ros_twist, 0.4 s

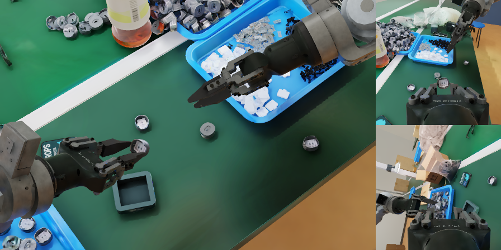R 456 -92 188, 25 90 -35, 17 -40 -90, 41. L 452 28 160, 11 -83 -55, -97 -20 10, 28. Camera 36 217 954, 43 -30 -85, -57 -82 0

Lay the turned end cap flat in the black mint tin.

right_twist: {linear: {x: 0.023, y: -0.051, z: -0.080}, angular: {x: -0.69, y: -0.10, z: 0.09}}
right_gripper: {position: 0.041}
left_twist: {linear: {x: 0.011, y: 0.008, z: -0.115}, angular: {x: 0.66, y: 0.11, z: 0.15}}
left_gripper: {position: 0.021}
